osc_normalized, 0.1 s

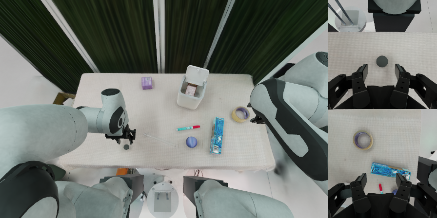R 351 -374 279, 0 0 -100, -100 0 0, 60. L 248 214 73, -42 -1 -91, -3 100 0, 54. Camera 109 2 873, 39 1 -92, 3 -100 0

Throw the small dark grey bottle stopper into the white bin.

[0.000, 0.000, 0.000, 0.000, 0.000, 0.000, -0.42, -0.014, 0.000, -0.023, 0.000, 0.000, 0.000, -0.28]
